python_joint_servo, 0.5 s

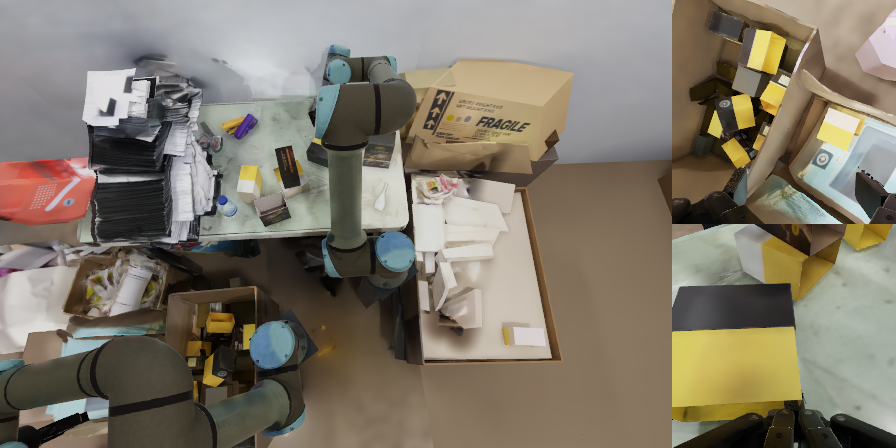R joints 56 -53 86 -90 -74 27, 547 -330 34, -29 53 -79, 90 43 -5, 2. L joints 153 -73 93 -100 -97 75, 152 738 166, 1 -22 -98, 18 96 -21, 87. Camera -110 84 1186, 27 -20 -94, -60 -80 0
right.servo_j([0.976, -0.920, 1.503, -1.566, -1.299, 0.479])
right.gripper.move(0.002)
left.servo_j([2.674, -1.266, 1.629, -1.749, -1.687, 1.306])
left.gripper.move(0.087)

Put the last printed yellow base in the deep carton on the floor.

right.servo_j([0.955, -1.166, 1.392, -1.206, -1.310, 0.461])
right.gripper.move(0.000)
left.gripper.move(0.088)
